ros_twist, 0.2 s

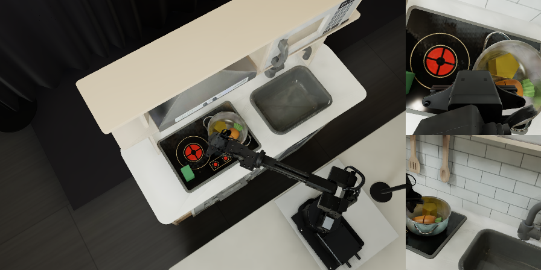R 367 160 51, 42 -1 -91, 19 -98 10, 8. Camera 169 348 953, 25 -18 -95, -58 -82 1

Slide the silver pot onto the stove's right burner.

twist: {linear: {x: 0.002, y: -0.001, z: 0.006}, angular: {x: 0.00, y: 0.00, z: 0.00}}
gripper: {position: 0.000}
